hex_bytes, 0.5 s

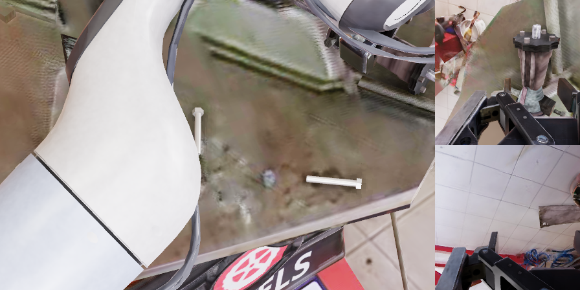R 596 909 27, 25 87 42, -85 -1 52, 88. L 165 762 684, 1 96 29, -62 23 -75, 58. Camera 810, 0 81 59, 100 -1 0

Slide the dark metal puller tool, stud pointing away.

8008008008008008000147FD8008988028147FE588
